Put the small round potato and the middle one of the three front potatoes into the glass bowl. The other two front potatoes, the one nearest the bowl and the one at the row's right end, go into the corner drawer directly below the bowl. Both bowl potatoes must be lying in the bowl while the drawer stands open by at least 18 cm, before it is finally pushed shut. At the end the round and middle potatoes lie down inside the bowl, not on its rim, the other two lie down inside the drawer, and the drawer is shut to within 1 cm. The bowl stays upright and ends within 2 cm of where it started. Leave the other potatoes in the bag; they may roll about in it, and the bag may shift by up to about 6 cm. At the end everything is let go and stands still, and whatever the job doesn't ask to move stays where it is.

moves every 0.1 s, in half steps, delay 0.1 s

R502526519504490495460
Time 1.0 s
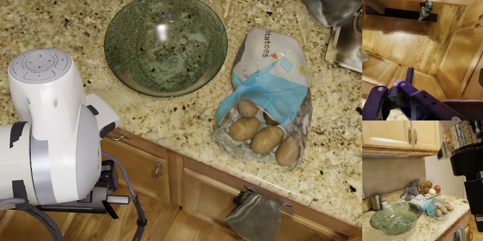C567 R448703294493597478400493505088e479598197

R505552537511480490460
R509584557517468483460
R511606567518460480460
R512616574518456480475
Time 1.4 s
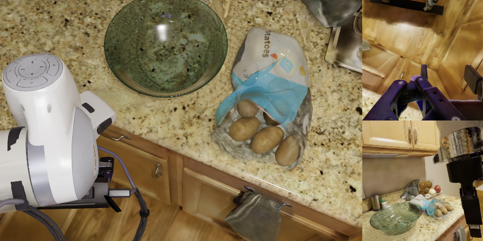C567 R449709299498599485400498496051e478597201

R510616578518454480482
R512614578520454481500
R511612580521454479500
R512610578521456479500
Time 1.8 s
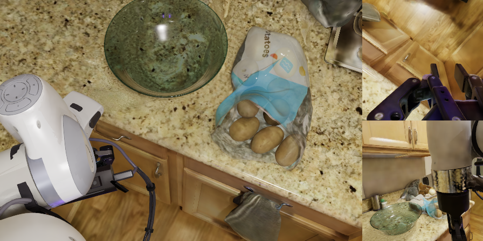C567 R450726310511599497404510474030e476597217

R508610579520458481500
R498612576521460483500
R491612577521462483500
R486598573521466483500
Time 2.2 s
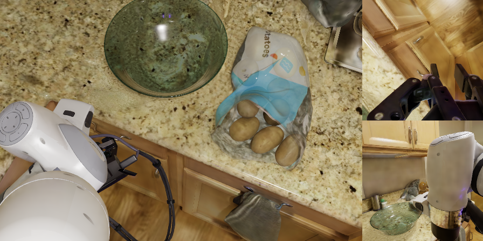C567 R453742320522597512415526453030e475600234

R484588568523468484500
R484574563525470483500
R480566557529470480500
R477560553532470479500
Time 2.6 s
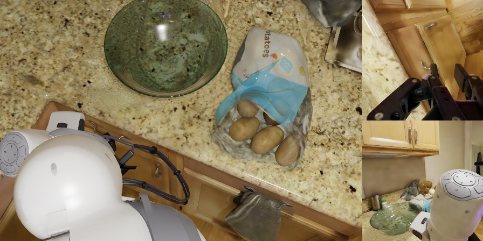C567 R452755329528592528428540442030e475606251

R477556553534470478500
R479556554535472477500
R479556554535472477500
R477558553535470477500
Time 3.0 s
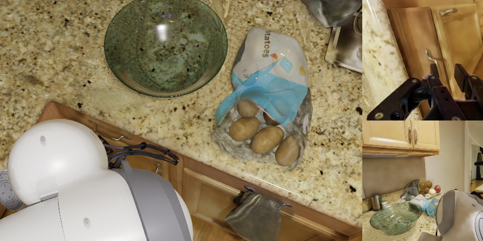C567 R450764334532582547444557439030e470613260

R476560553535470477500
R474562552537470477500
R474562552536468479500
R473560549535468481500
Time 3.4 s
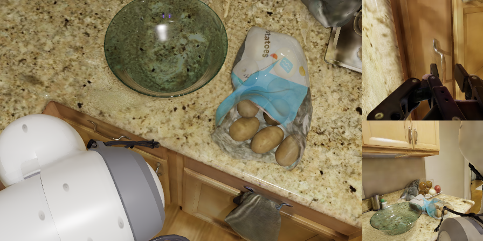C567 R448772340533568565463573443030e463621268

R474558545533470480500
R479540535524480487500
R484522526516488494500
R487506518509494500500
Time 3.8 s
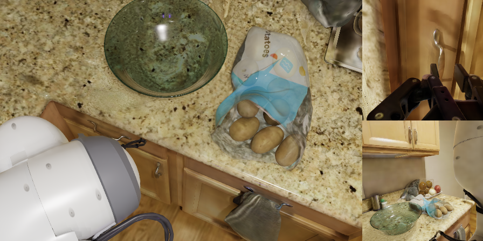C567 R445781344530556577478583449030e457631275

R492492516507496503500
R496488514507496503500
R495488511507496503500
R497490507505498503500
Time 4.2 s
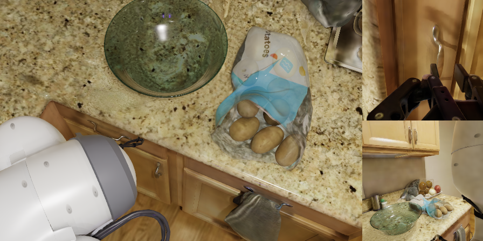C567 R445782346529554579479584450030e456633276

R496492503
R496494500
R498494499
R501494498
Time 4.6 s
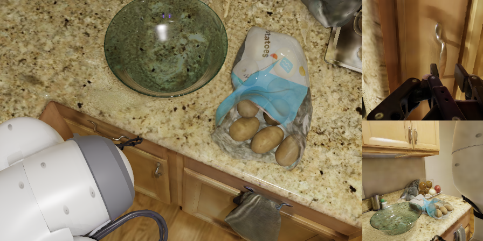C567 R444782347528553580479585451030e455633275

R503496499
R503496499
R503496499
R503496499
R501496498
R502498496
R502498496
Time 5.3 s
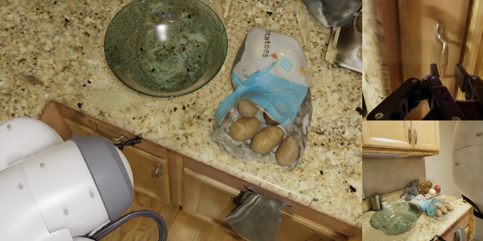C567 R444781347528553580479585452030e455633275

R502500496
R503500495
R502500496
hold
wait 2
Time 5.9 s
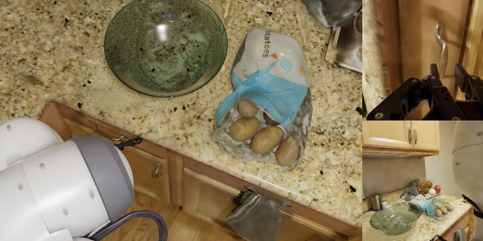C567 R444781347528553580479585452030e455633275

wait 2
R505514513
R511526529
R516540543
R517552554
R514562551
R509566546
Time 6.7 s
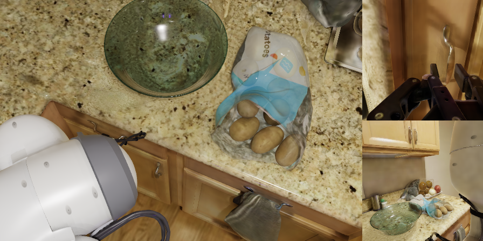C567 R446781351528552581479585452030e456634276

R505558533
R498548523
R497538516
R496532514
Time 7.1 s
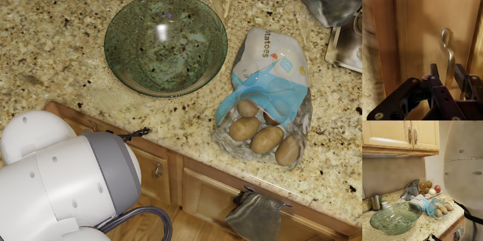C567 R448785354528552581479585452030e456638279

R497528512
R497528512
R498526510
R500522509
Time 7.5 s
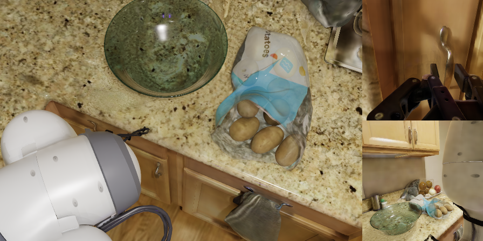C567 R447787355528552581479585452030e456639280

R500514504
R501506503
hold
R498492499
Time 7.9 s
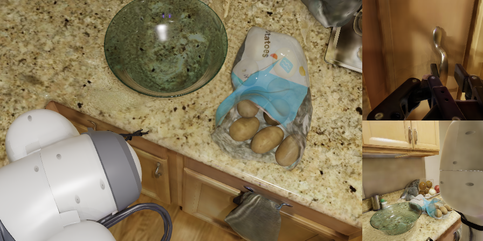C567 R447790356528553580478585452030e456642281

R499492497
R499492497
R499492497
R499492497
R499492497
R499492497
R499492497
R499492497
R502494496
R502496496
R503498495
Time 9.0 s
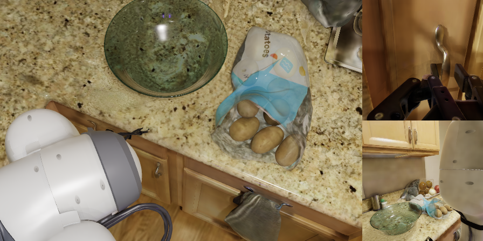C567 R447789356528553580479585451030e456642281

R503498495
R502498496
hold
hold
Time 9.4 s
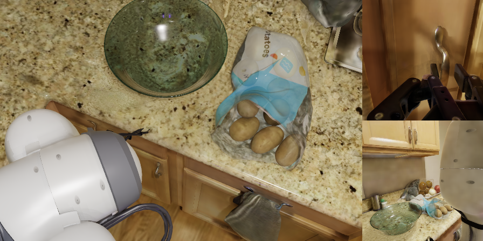C567 R447789356528553580479585451030e456641281

hold
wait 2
R500500500500500500470
R500500500500500500470
R500500500500500500471
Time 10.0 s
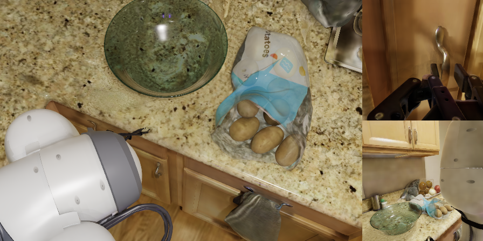C567 R447789356528553580479585451022e456641281

R500502500500500500486
R500502500500500500486
R500502500500500500486
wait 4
R494502489497500501490
R489502477496498503490
R480502453493498506490
R470502431489496508490
R457502403483494512490
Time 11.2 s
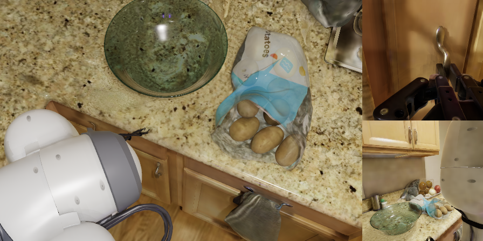C567 R447789354527554580479584451014e456640280

R447502381480494515490
R442502369476494522490
R438502363473494525490
R440502364471492529490
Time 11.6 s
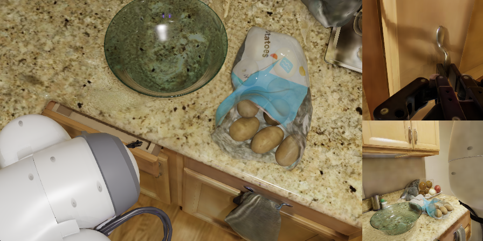C567 R441789341522561576477579443013e456636277

R441502367470492530490
R445502373470492532490
R448502379470492530490
R456502396474494528490
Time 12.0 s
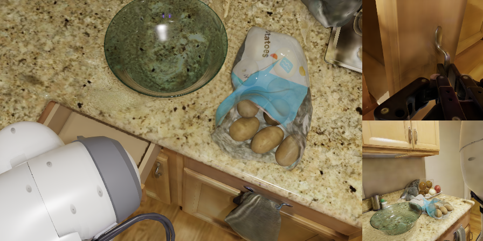C567 R433789324510573568472567431012e458630274

R461500409477496525490
R471500429482498520490
R479500446486500516490
R486500465490502511490
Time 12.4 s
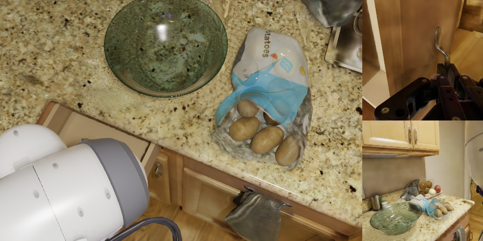C567 R428789312500580560469557424011e460627272

R491500476494502508490
R494500484496502509490
R496500485497502507490
R496500485497504507490
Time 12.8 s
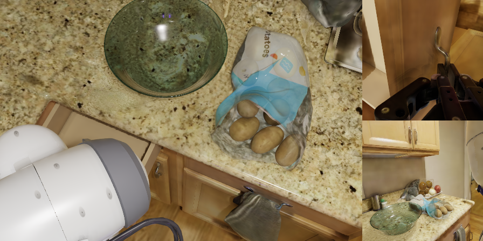C567 R427789310499581559469555423011e460626272

R496500485497504507490
R497500488497504507490
R498500490497502505490
R500500496
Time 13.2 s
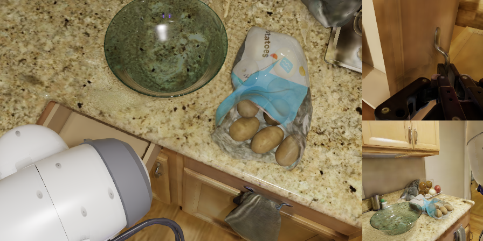C567 R426789309497582558467554422010e461626272

hold
hold
hold
hold
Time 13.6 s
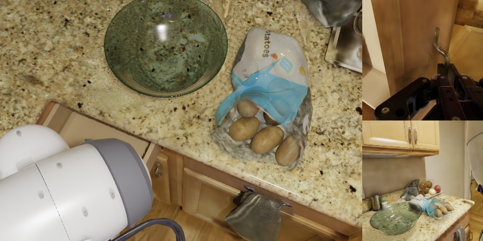C567 R426789308496582557466553422010e461626272

R502500501501502498514
R500500500501502498514
R498480495492498512514
R494458493486494525506
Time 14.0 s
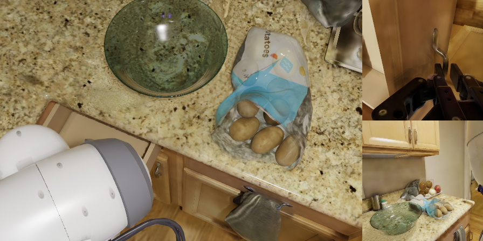C567 R426789307496583556465551422021e462625272

R496444494479492530500
R503438488476494528500
R519462474470500517500
R528488464466506506500e558496507
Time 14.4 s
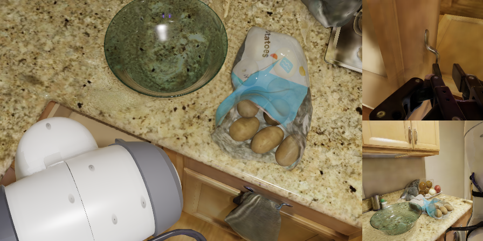C567 R427784302482588544460534415024e470622271

R532500464466510497500e543506511
R534504470468514494500
R553476490485522489500
R571448509502530486500
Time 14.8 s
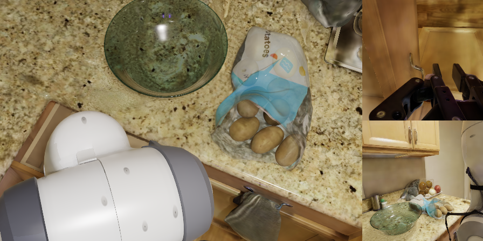C567 R434783293484595526453516413024e477619269

R590414524516536481500
R605384531522540477500
R615366542527540475500
R616360545530540474500
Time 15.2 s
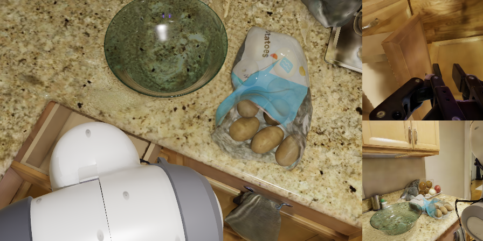C567 R447776292497596528437520425024e478612260

R616364550528530473540
R617370552525518470540
R622382561521498465540
R628392566518484462530
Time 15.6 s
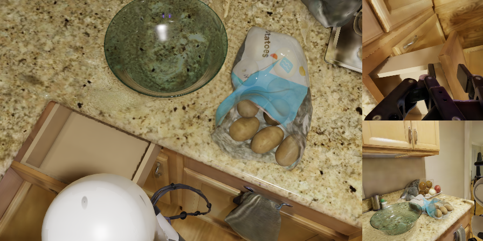C567 R465759296513592536429535438044e480601239

R635400574513476458517
R638408578511474457505
R638410582509472458500
R637412584509472458500
